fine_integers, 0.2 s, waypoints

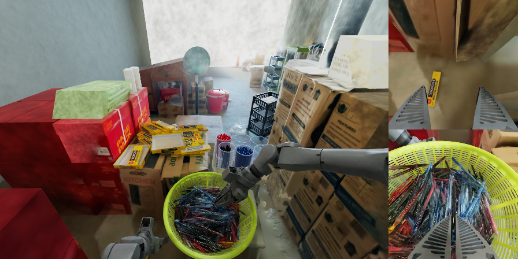R 490 -71 12, 1 56 -83, 100 -1 0, 6. L 428 231 -183, 50 0 -86, 0 -100 0, 119. Base. Camera 38 26 670, 86 1 -51, 0 -100 -1
48954,-7069,1175,-18926,-18722,-5870,643,42804,23145,-18260,-30292,-17,-8169,11851,0,0,0

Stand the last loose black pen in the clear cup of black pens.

48879,-7249,1454,-18977,-18701,-5848,280,42804,23145,-18260,-30292,-17,-8167,11855,0,0,-1
